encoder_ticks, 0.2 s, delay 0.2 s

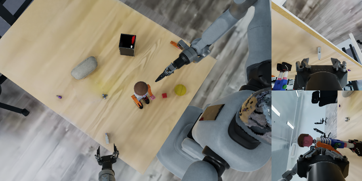R joints -151 -36 53 108 145 0 -59, 356 -63 206, 30 95 -1, 6 -3 -100, 8. L joints 19 6 66 -103 120 6 -22, 389 357 62, 50 -51 -69, 71 70 0, 78. Camera 251 250 1356, 14 -18 -97, -82 -57 -1
325,1637,2647,3275,3695,2048,1374,8,2261,2118,2795,872,3415,2119,1802,78

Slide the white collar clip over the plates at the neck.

325,1637,2647,3275,3695,2048,1374,7,2261,2105,2795,876,3418,2113,1813,38
